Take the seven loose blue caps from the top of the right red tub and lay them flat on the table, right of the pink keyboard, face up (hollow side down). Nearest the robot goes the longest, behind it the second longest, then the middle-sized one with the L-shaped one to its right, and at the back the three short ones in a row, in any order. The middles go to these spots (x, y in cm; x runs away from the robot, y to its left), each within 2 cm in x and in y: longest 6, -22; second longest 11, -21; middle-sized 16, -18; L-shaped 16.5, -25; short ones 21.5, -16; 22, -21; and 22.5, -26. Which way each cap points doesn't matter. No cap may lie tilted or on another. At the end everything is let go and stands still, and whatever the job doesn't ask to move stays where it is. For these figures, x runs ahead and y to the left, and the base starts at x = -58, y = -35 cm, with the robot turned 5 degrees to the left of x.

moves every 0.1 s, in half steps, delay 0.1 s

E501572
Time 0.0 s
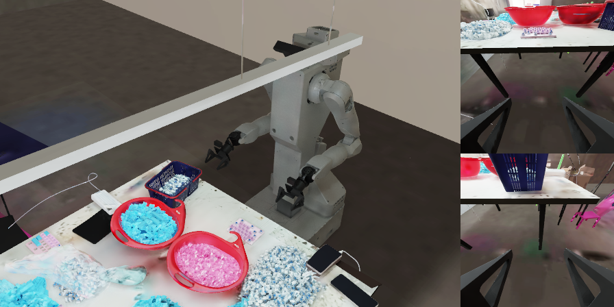C534 R474844725438537431425499567089e584834840 L565844642438535430426502567089e669833764 E500543

L504502502 E500572
L504502502 E500530
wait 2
R500468500514494506500 L500476500
R500436500528488513500 L500450500
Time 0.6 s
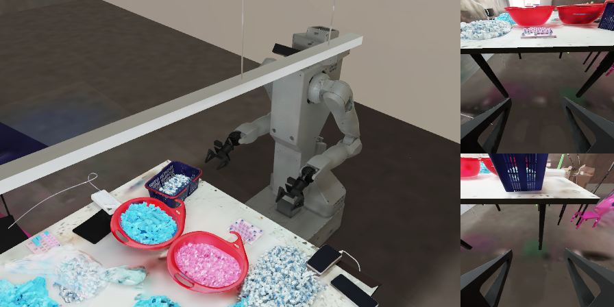C534 R474845726438540432425498566089e580834841 L565844642438536430426502567089e668834763 E500555

R496408498532484520500 L500432500
R494402497530482521500 L499428499
R496414498532482517500 L499432496
R497418497532480517500 L497432497
R493416498530480518500 L499432499
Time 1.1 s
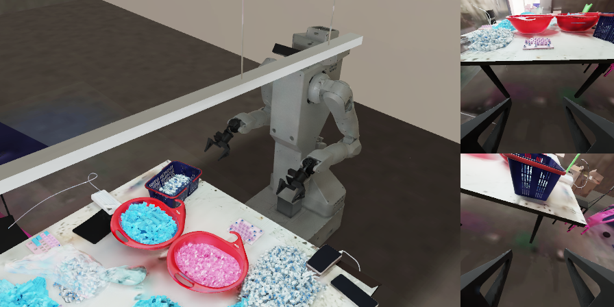C534 R474827726442550436419473552089e565835845 L565830643438537430426503567089e667834762 E500555

R496416498533478519500 L499434499
R501418499536480513500e559554324 L499436499
R507412502543476512500e512548332 L497438497
R497402508550474517500e440536365 L499440499e493510469
R492394515554472518500e379522396 L499440499e493510466
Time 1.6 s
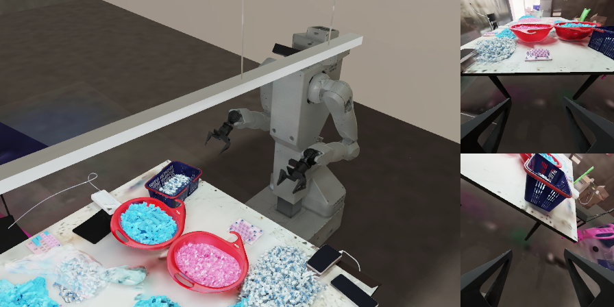C534 R475814723447555435416456531089e558840833 L565815643438537431426502567089e664837757 E500555

R492398512557470518500e336510417 L500444497
R492398510558468520500e307496427 L500444497
R489402502558466523500e297486428 L499448499
R486408494557464524500e270462449 L499450499
R488420481554462521500e193396525 L499454499
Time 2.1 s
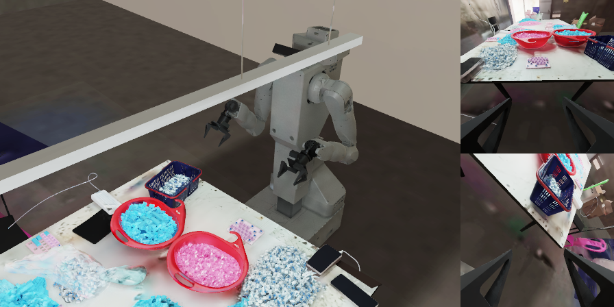C534 R475803722453566441417445505089e540840824 L565804643438537431426502567089e662838751 E500555

R484430477553462522500e200354548 L500456497e542476443
R482446468556460523500e219324547 L500460500e558452450
R482460459560454521500e205298541 L501458499e545464451
R477474448561450523500e207294520 L500462500
R473486441564448523500e221294499 L500468500
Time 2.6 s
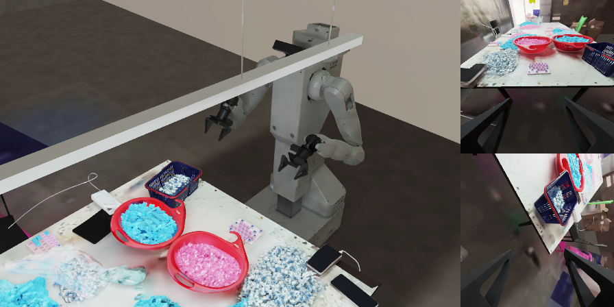C534 R477792716458572444424439479089e510828824 L566796641438536430426503567089e668834741 E500555

R469494433564446523500e243298476 L497472503
R462494429565444524500e267302455 L500472500e546484431
R461496422567442523500e291308433 L500478500e534486448
R459496413567438523500e307310416 L499482499
R457496404568434522500e325316399 L499488499
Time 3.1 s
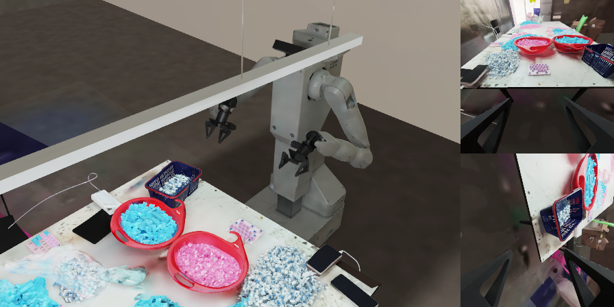C534 R479792705465579450436441450089e485811819 L566791642439537430426503567089e675831729 E500555

R454494396568430522500e340320386 L499490501e520490471
R453492386568426522500e356326371 L501492501e532484463
R454492377568424519500e371330361 L499494501
R453490370567420517500e384332351 L501494499
R454486363567416517500e396334343 L500496500e529482466
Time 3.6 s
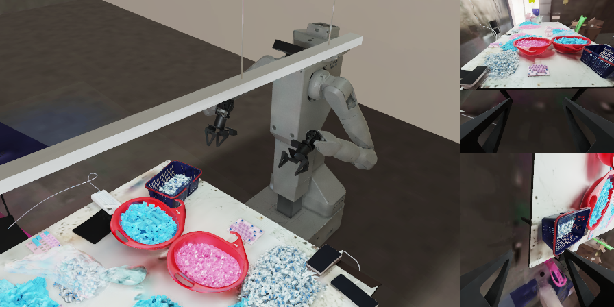C534 R478793694472586458454450427089e472799809 L565790642438537431426503567089e680829723 E500555

R456484359564412514500e407336338 Le539476457
R458480355562410514500e419338333 L498498504
R459478351559408511500e430340334 L501496499
R465476348556406508500e442342331 L500496500e529478463
R468474351554406505500e452344333 L500496500e536472454
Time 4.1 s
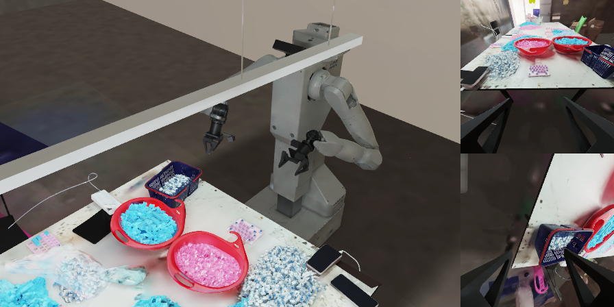C534 R475795684478593470476465410089e464788797 L566790642439536430425502567089e684826718 E500555

R469472355549406504500e461346338
R473470363545406502500e469350347 L501496499
R475468374540412499500e477358362 Le520482474
R478468393533426497500e482368384 L501496499e524476467
R480468407527432497500e485376400
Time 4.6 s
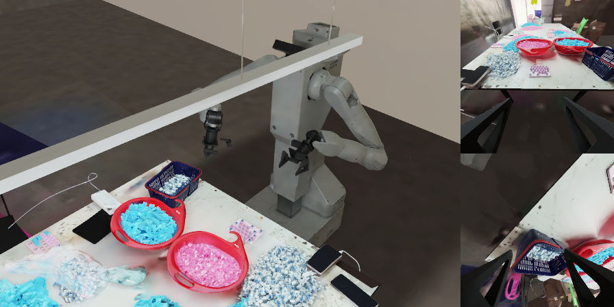C534 R473795669486598483511484402089e460774780 L565790642439536430425502566089e689822712 E500555

R482470424521442497500e490388417 L500496500
R486470440517452495500e492402434
R488472457510468496500e492418456 Le514484479
R492474467506474497500e496434469 Le518480475
R494480478506474497500
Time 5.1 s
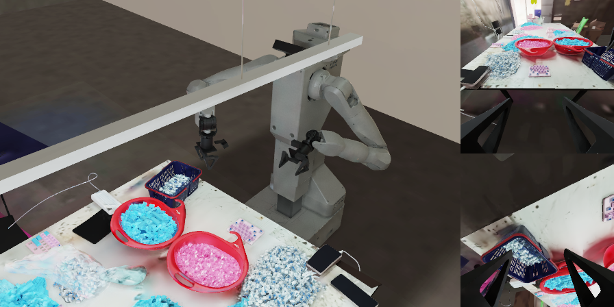C534 R471793658494600493543496410089e458757767 L565790642439536430425502566089e691820708 E500555

R498488483507476496500 L503496500
R505498487510472493500e503458476
R505502490512466492500e501448477
R498488491504478496500 L499496501e506490486
R495474488 L499496501e506490486
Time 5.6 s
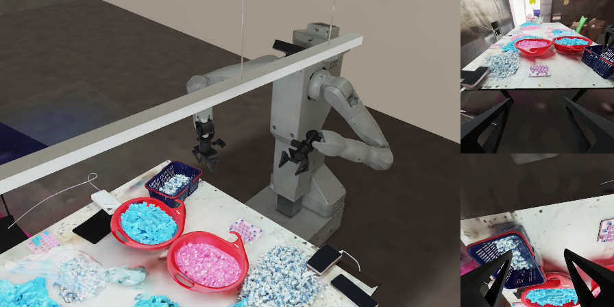C534 R472795656500600502564501423089e458749763 L566790642438536430426503567089e693818706 E500555

R499486496 L500496500
hold
hold
hold
hold
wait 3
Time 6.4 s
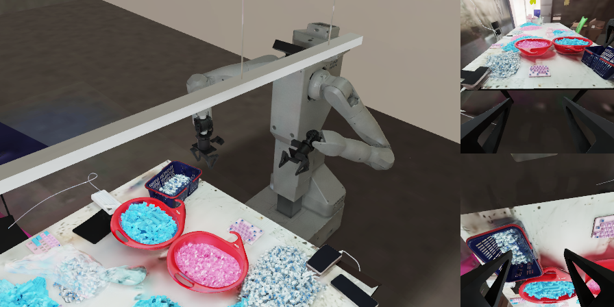C534 R471791654500600499565499424089e458746762 L566790641439536430426503567089e694817704 E500555

hold
B505501500
B510501501
B515501500
B519502500
B520502500
B520502500
B520503500
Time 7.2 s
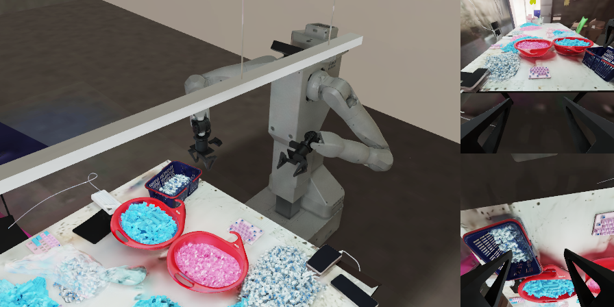C534 R468791651500600499565499424089e455746758 L562790638438536430426503567089e691817701 E500555

B520503500
B520503500
B520503500
B520503500
B520503500
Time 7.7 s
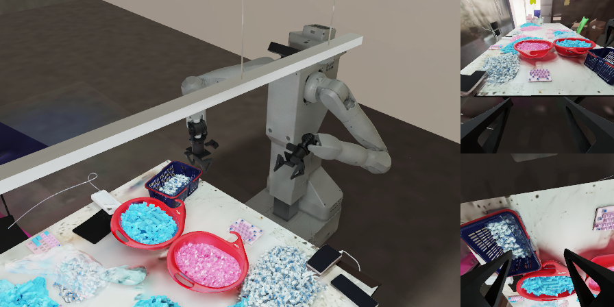C534 R464791646500600499565499424089e452746754 L559790633438536430426503567089e687817696 E500555

B521503500
B521503500
B521503500
B520503500
B520503500
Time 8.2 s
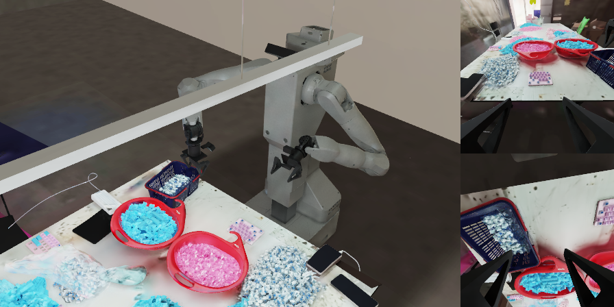C534 R460791641500600499565499424089e447746748 L555790628438536430426503567089e683817691 E500555

B520503500
B520503500
B520503500
B520503500
B520503500
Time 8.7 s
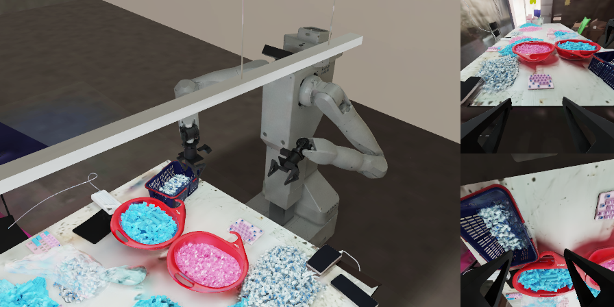C534 R456791636500600499565499424089e443746743 L551790623438536430426503567089e679817686 E500555

B520503500
B520503500
B520502500
B520502500
B521503500
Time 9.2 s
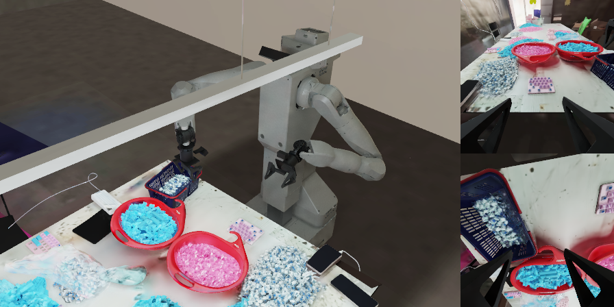C534 R453791631500600499565499424089e440746739 L547790618438536430426503567089e676817681 E500555

B521503500
B521503500
B520503500
B520503500
B520503500
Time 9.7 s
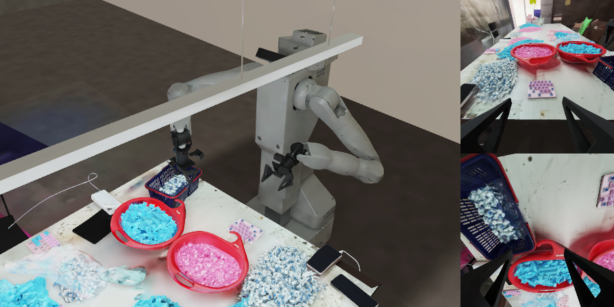C534 R448791626500600499565499424089e436746733 L543790613438536430426503567089e671817676 E500555

B520503500
B520503500
B520503500
B520503500
B520503500
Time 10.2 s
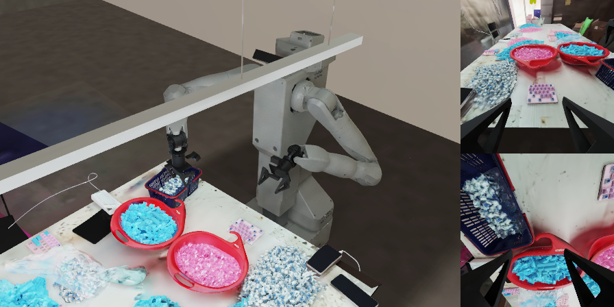C534 R445791621500600499565499424089e432746728 L539790608438536430426503567089e668817671 E500555

B520503500
B520503500
B521503500
B521503500
B521503500
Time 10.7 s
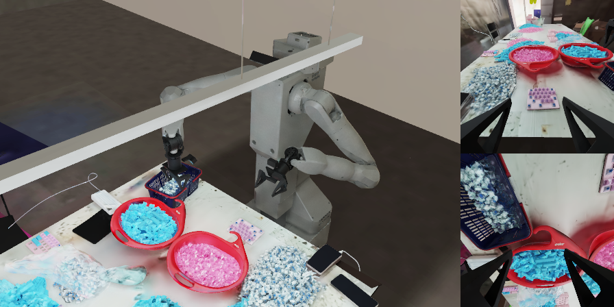C534 R441791617500600499565499424089e428746724 L536790603438536430426503567089e664817667 E500555

B520503500
B520503500
B520503500
B520503500
B520503500
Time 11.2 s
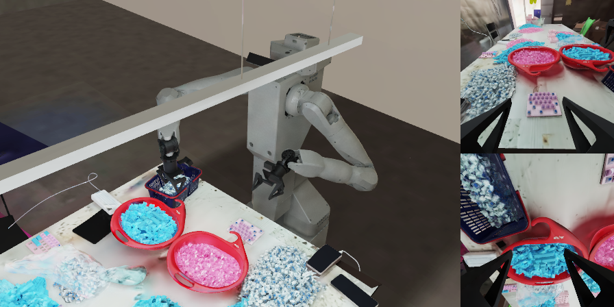C534 R437791611500600499565499424089e425746719 L532790598438536430426503567089e660817662 E500555

B520503500
B520503500
B520503500
B520502500
B520502500
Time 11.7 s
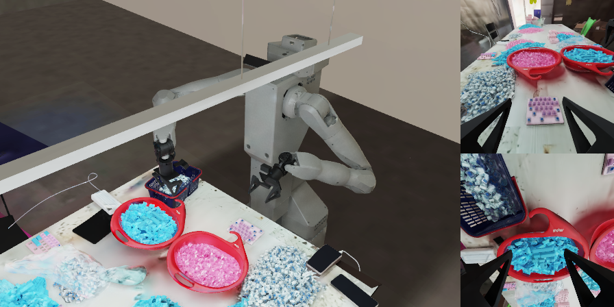C534 R433791607500600499565499424089e421746714 L528790594438536430426503567089e657817657 E500555

B520503500
B521503500
B521503500
B521503500
B520503500
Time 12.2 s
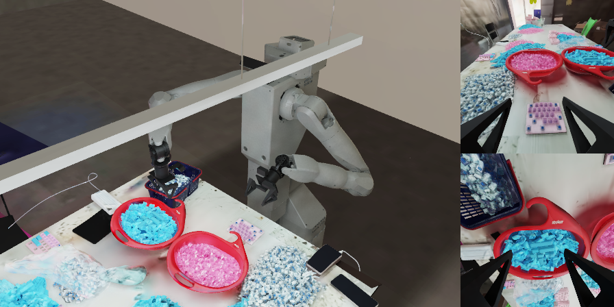C534 R429791601500600499565499424089e416746709 L524790588438536430426503567089e652817651 E500555

B520503500
B520503500
B520503500
B520503500
B520503500
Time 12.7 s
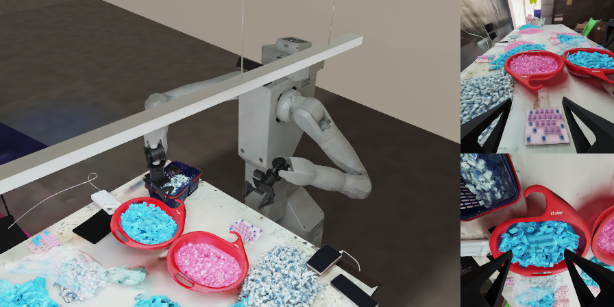C534 R426791597500600499565499424089e413746704 L520790584438536430426503567089e649817647 E500555

B520503500
B520503500
B521503500
B521503500
B521503500
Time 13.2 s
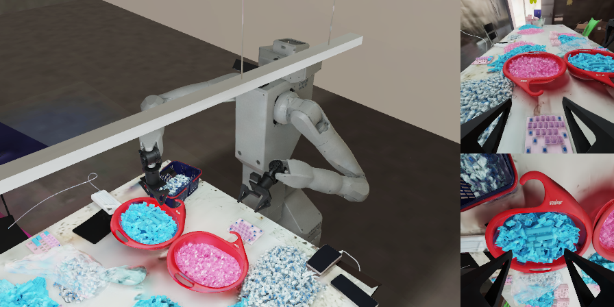C534 R422791592500600499565499424089e409746699 L517790579438536430426503567089e645817642 E500555

B520503500
B520503500
B520503500
B520503500
B520503500
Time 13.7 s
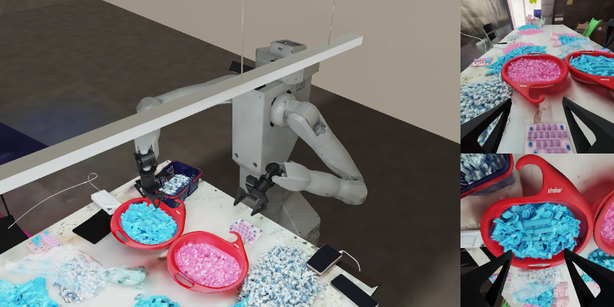C534 R418791586500600499565499424089e405746694 L512790573438536430426503567089e641817636 E500555

B520503500
B515502500
B510502500
B506501500
hold
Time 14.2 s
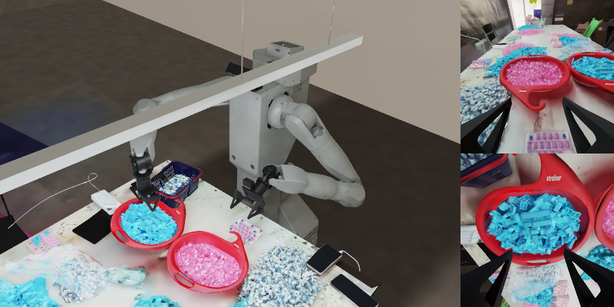C534 R415791583500600499565499424089e402747690 L509790570438536430426503567089e638817633 E500555

hold
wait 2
R516516518
R531534537
R540548547503484500500e483488537
R525546548503474500500e483476537
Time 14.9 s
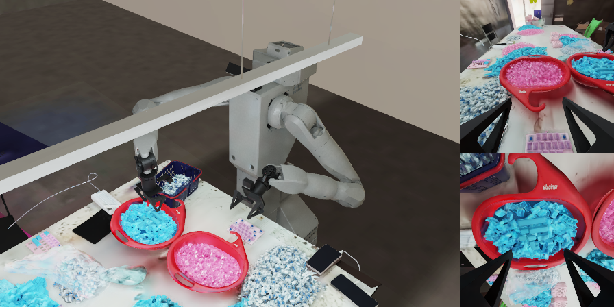C534 R421796586501600499567499426089e401748692 L509790569438536430426503567089e638817632 E500555

R511520533501476501500
R502502509496490501500
R499514501
R500526503e500498503
R501526504e499498501
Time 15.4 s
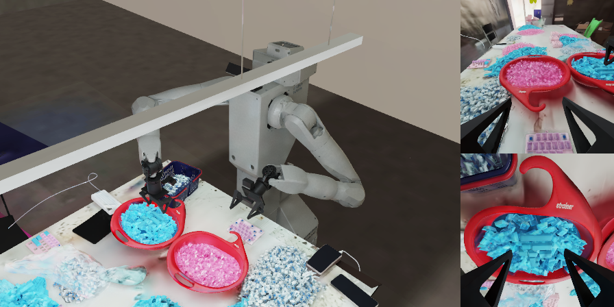C534 R424805591501600500575499434089e399747697 L509790569438536430426503567089e638817632 E500555

R498518504
R497506500
R499504499
R499508499
R499512499
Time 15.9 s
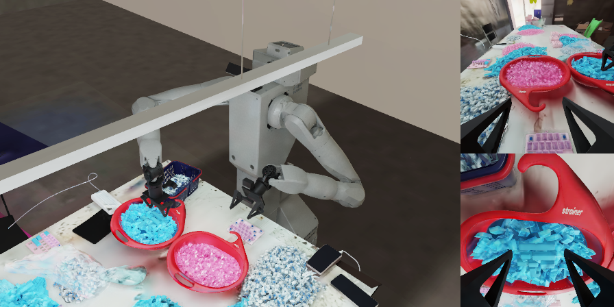C534 R423809592500600501576500435089e399747697 L509790569438536430426503567089e638817632 E500555

R500512500
R500506500
hold
hold
R499496499
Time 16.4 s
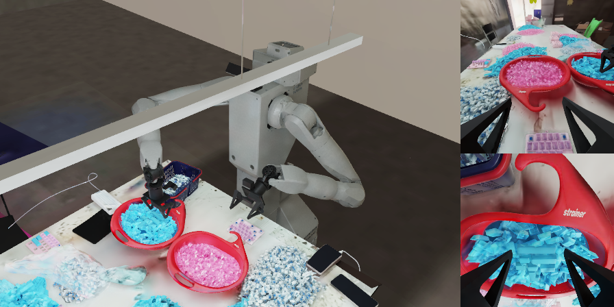C534 R424811592500600500576500435089e399749697 L509790569438536430426503567089e638817632 E500555

hold
R496500498
R492502500500496500500
R494508500
R497514500
R500516500
R500516503
R499512501
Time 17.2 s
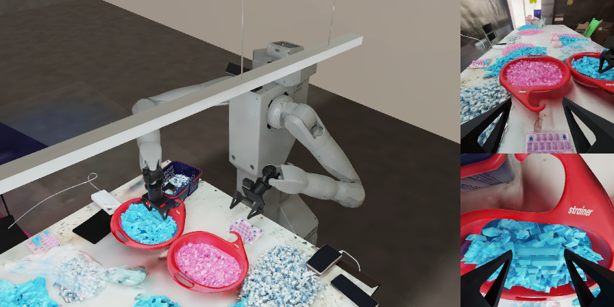C534 R423813592500600500576500435089e399750697 L509790569438536430426503567089e638817632 E500555

R500512500
R500508500500500500476e503514500
R499504501500500500476e501512501
R504510504500500497487
R504504502501498499492
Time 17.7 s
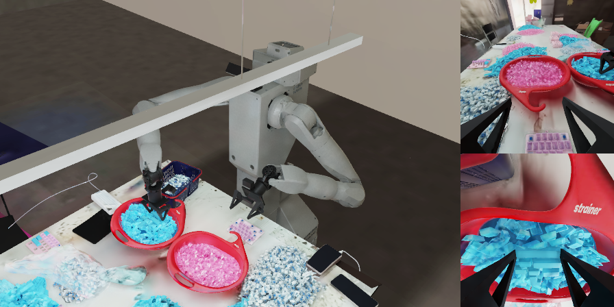C534 R422815591499600499576500435074e400752698 L509790569438536430426503567089e638817632 E500555

R504502502501498499492
R504500502501500499492
R500488503
R500472503
R500450503
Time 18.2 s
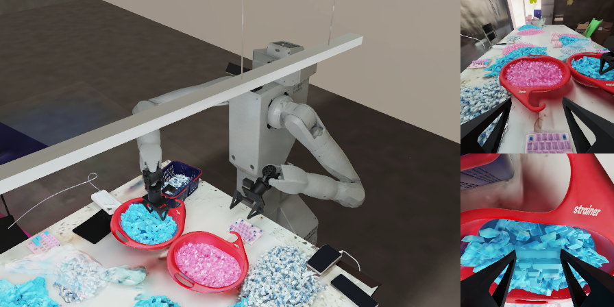C534 R422814592500600500576500435074e400751698 L509790569438536430426503567089e638817632 E500555

R497434500
R503440500
R503450500
R501474504
R498490504e497484503
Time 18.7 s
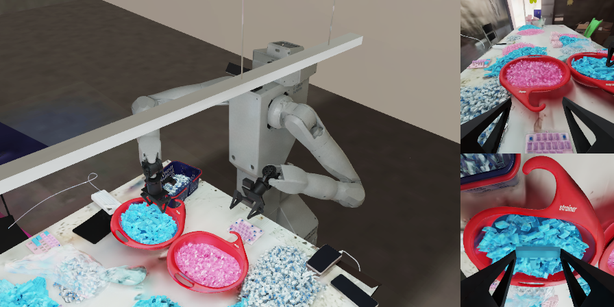C534 R423803591500600500577500436074e399746697 L509790569438536430426503567089e638817632 E500555

R498496504
R497496503
R500494500
R499496501
R500496500
R500496500
R500496500
R501496501
R501496501
R499496501
R499496501
R525496515
R552496531
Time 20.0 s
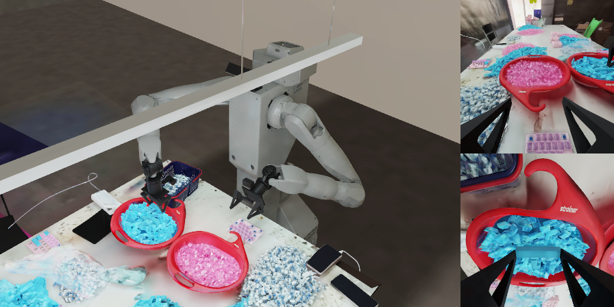C534 R423804593499600501576501435074e399745698 L509790569438536430426503567089e638817632 E500555

R554496532
R554498532
R558498537
R562498541
R541498528
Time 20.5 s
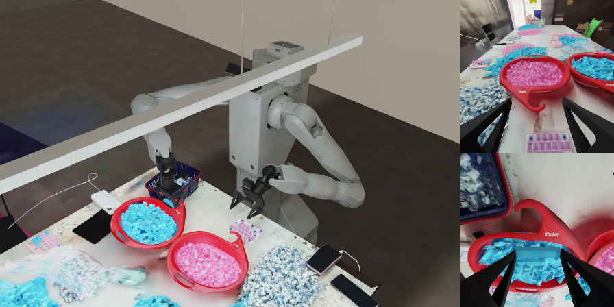C534 R439802601500600499576500435074e398745701 L509790569438536430426503567089e638817632 E500555

R541498528
R549500534
R562500541
R544500528
R541500528
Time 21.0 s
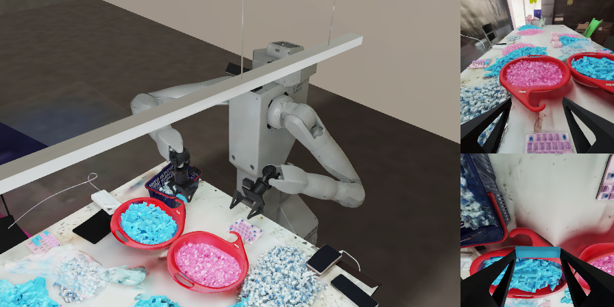C534 R451802607500600499577499436074e397745702 L509790569438536430426503567089e638817632 E500555

R552500534
R565500541
R545502529
R543504526
R549506531e502496490
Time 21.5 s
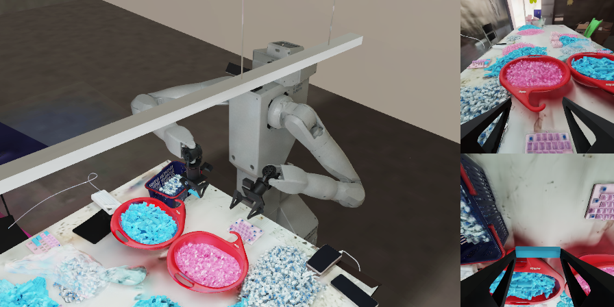C534 R462802614501600500575499434074e397746702 L509790569438536430426503567089e638817632 E500555

R565508539
R550504528
R547506522
R552512528
R565516536
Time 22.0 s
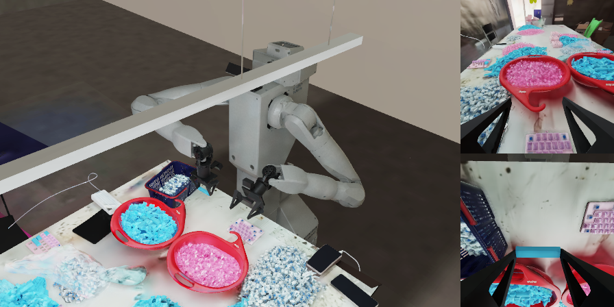C534 R473805622499600500575501434074e398747699 L509790569438536430426503567089e638817632 E500555

R552512528
R548518524
R551524527
R561530534
R550522528
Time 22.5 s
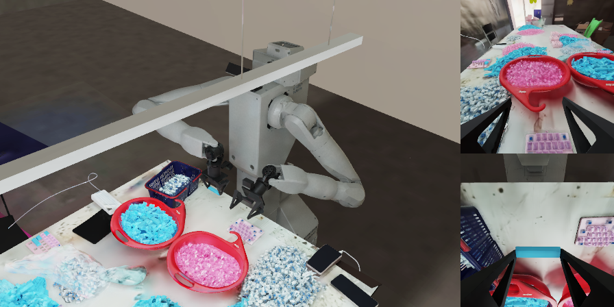C534 R485810628499600500575501434074e400751695 L509790569438536430426503567089e638817632 E500555

R541526522
R543538523
R552546528e522556483
R541534525e518550490
R532540520
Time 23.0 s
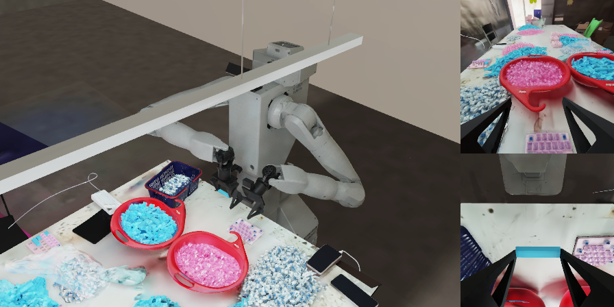C534 R497820635500600501576500435074e404759691 L509790569438536430426503567089e638817632 E500555

R518544511
R518544508
R515540511e515552511
R515532508e516554512
R511520509
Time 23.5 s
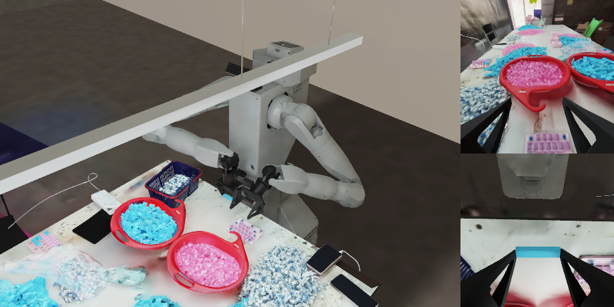C534 R500828637500600500576500435074e406767691 L509790569438536430426503567089e638817632 E500555

R504514504
R499514499
R499516499e506526513
R500514500e509532516
R502516509
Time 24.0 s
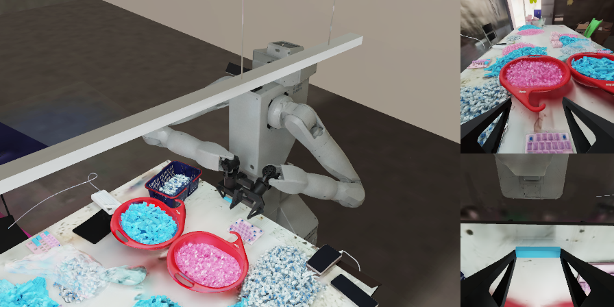C534 R501833637500600500576500435074e408773693 L509790569438536430426503567089e638817632 E500555

R501512504
R499510499
R499508499500498500514
R497504500500498500514e505518512
R500502500500500500510e507518510
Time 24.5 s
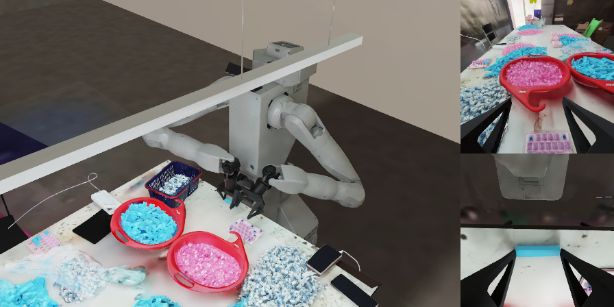C534 R502835637500600500577500436085e409777694 L509790569438536430426503567089e638817632 E500555

R501504504
hold
R494498500
R496498501
hold
R497498500
R497498500
R497498500
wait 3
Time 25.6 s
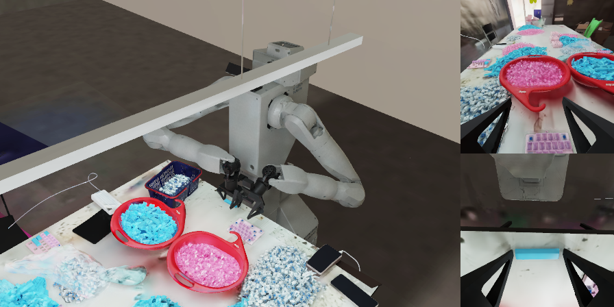C534 R502836638501600501577500436086e410779695 L509790569438536430426503567089e638817632 E500555

hold
R499482501
R500466500
R495440494500516500460
R493422493500532500460
R477412483499538499460
R462412475499538499475e472424493
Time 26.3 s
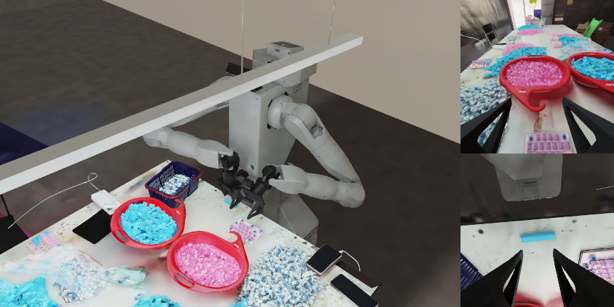C534 R499822635500600501564500423036e408773694 L509790569438536430426503567089e638817632 E500555

R442422466500540500491e465408500
R429420454499542501500e464404503
R426436448497538503500
R433454453497532503500
R449470468500526500500e484442509
